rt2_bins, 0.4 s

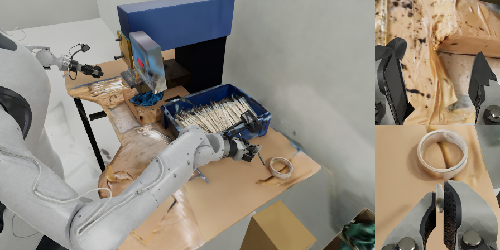R 667 -344 175, 91 -11 -41, -13 -99 -3, 5. L 322 462 161, 87 -17 -45, 2 -92 39, 41. Camera 212 -709 751, 35 67 -66, 88 -47 0

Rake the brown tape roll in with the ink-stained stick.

0 134 128 127 125 127 126 255 129 133 128 129 128 130 166
